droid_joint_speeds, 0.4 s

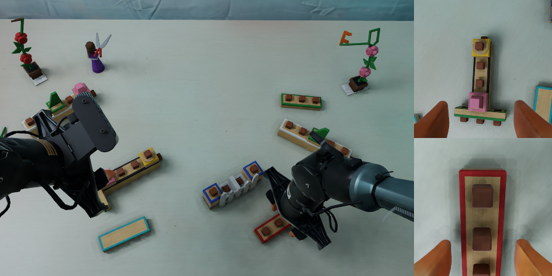R joints 32 91 -35 2 40 91, 182 -180 27, -1 -1 -100, -86 -51 1, 52. L joints -33 64 -49 -2 51 29, 227 152 201, 42 -26 -87, -81 -53 -24, 53. Camera -11 -3 706, 48 -3 -88, -2 -100 2

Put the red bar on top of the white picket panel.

[0.00, 0.03, 0.03, 0.01, -0.06, -0.02, 0.62, 0.00, 0.00, 0.00, 0.00, 0.00, 0.00, 0.46]
